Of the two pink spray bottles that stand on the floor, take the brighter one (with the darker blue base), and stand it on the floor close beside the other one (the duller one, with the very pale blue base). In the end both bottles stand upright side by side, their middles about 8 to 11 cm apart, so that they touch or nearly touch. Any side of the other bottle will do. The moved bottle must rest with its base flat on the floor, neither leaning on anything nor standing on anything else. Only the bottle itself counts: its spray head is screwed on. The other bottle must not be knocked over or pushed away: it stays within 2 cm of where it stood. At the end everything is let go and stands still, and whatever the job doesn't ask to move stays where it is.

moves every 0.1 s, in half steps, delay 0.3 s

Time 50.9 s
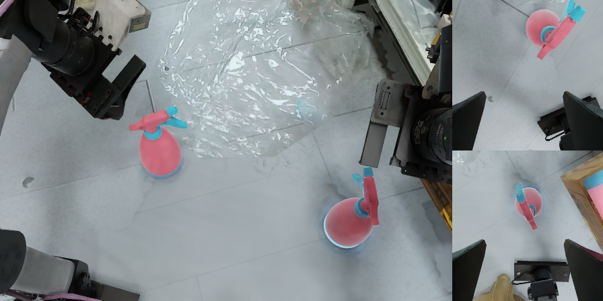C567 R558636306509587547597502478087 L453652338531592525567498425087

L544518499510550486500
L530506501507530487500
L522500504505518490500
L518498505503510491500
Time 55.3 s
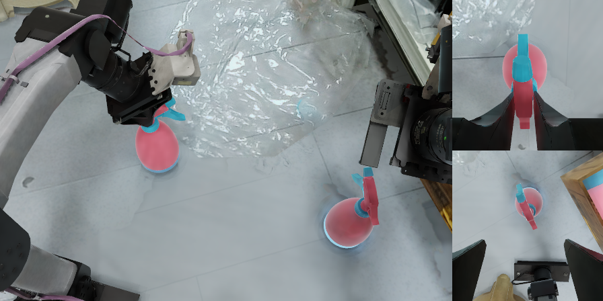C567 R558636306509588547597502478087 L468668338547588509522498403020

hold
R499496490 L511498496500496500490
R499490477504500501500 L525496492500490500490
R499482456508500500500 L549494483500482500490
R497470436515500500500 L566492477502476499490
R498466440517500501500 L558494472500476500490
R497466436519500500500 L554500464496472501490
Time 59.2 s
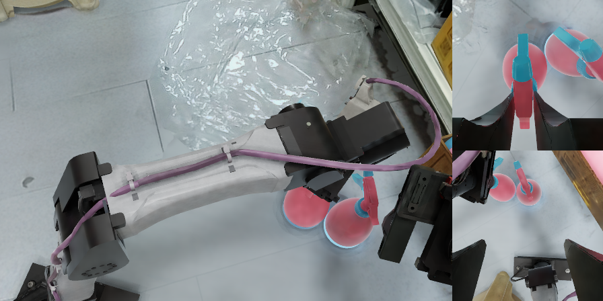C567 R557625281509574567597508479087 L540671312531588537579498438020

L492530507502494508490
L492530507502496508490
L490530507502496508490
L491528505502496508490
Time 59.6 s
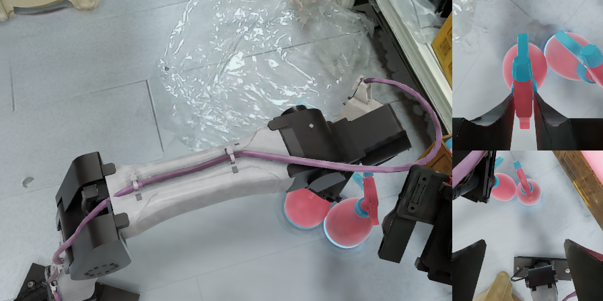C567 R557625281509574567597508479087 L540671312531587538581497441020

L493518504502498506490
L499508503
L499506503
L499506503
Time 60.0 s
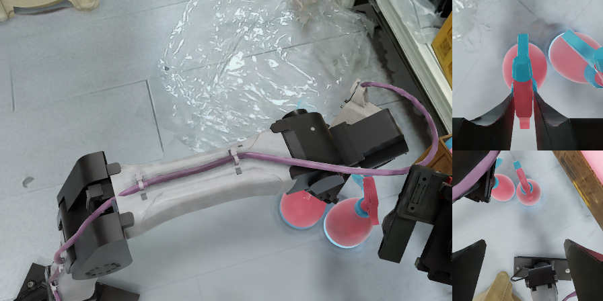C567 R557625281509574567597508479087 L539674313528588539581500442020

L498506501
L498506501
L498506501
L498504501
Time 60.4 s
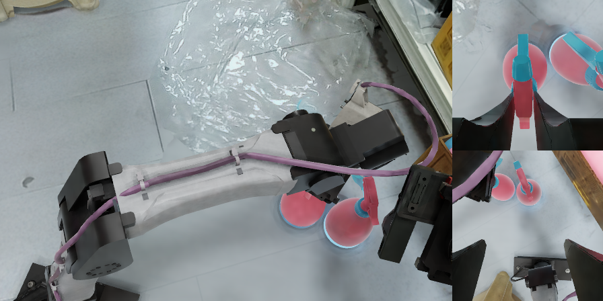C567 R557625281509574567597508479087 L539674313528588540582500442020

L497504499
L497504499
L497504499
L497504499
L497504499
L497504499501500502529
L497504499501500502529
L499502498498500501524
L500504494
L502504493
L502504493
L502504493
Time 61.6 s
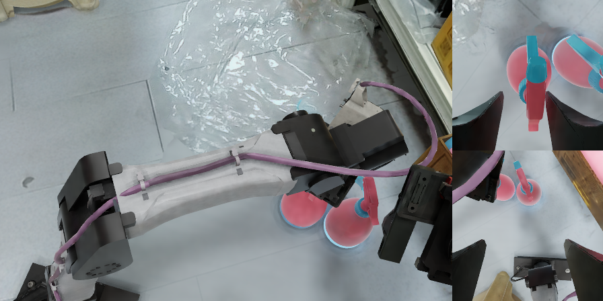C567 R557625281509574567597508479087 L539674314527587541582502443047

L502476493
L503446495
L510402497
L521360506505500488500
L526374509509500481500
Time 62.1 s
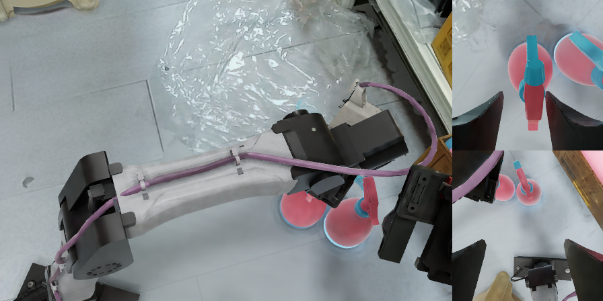C567 R557625281509574567597508479087 L537674313524589539582503443047

L524414511510500478500
L513456507507500487500
L506468505503500491500
L508466504505498490500
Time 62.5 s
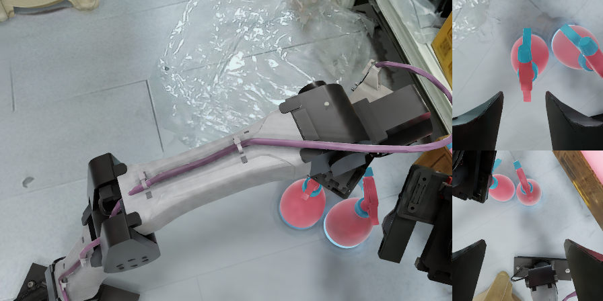C567 R557625281509574567597508479087 L538661313523590538581503442047

L508462504505498488500
L506466505505500490500
L501476504505500494500
L499484503
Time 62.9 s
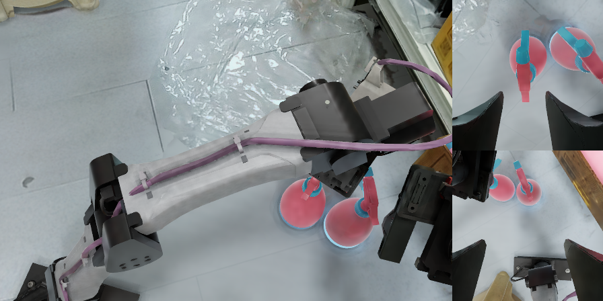C567 R557625281509574567597508479087 L539660313524589538581503442047

L498486501
L496490501
L496490501
L498490501
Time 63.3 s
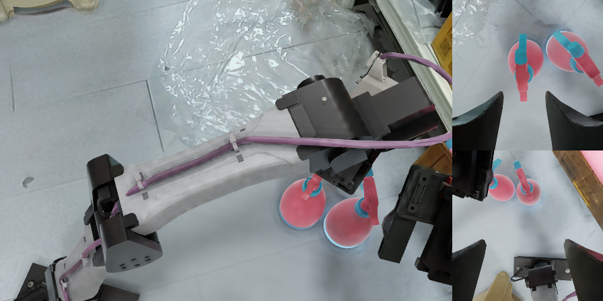C567 R557625281509574567597508479087 L540658313526588539582501442047

L497490499
L497490499
L497492499
L498492501
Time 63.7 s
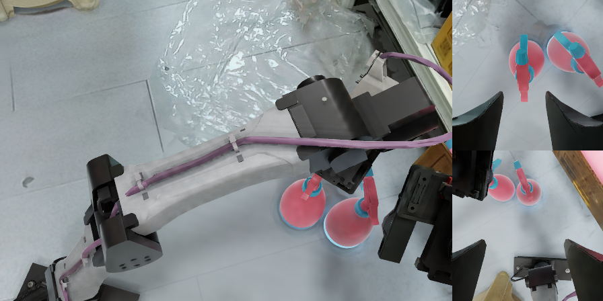C567 R557625281509574567597508479087 L540658314526588539582502442047

L498494501
L498496501
hold
hold
hold
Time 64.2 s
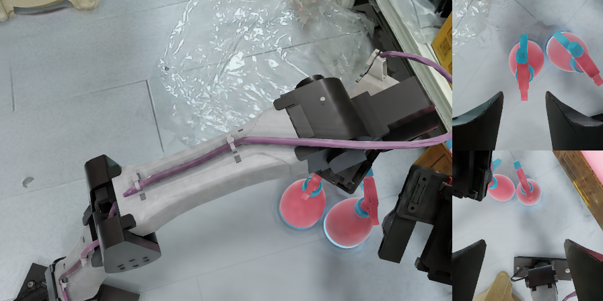C567 R557625281509574567597508479087 L539657313527588540582501442047

hold
hold
hold
hold
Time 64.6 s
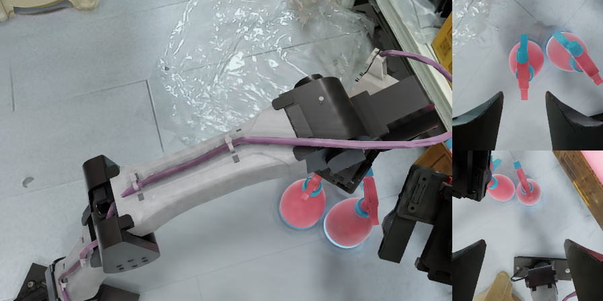C567 R557625281509574567597508479087 L539657313527588540582501442047

hold
hold
hold
hold
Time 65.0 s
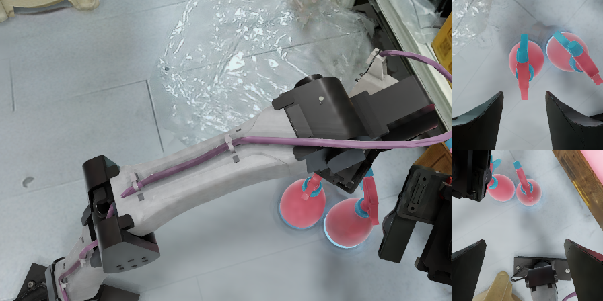C567 R557625281509574567597508479087 L539657313527588540582501442047

hold
hold
hold
hold
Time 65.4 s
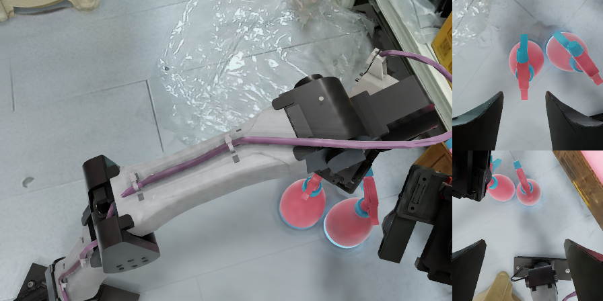C567 R557625281509574567597508479087 L539657313527588540582501442047

done
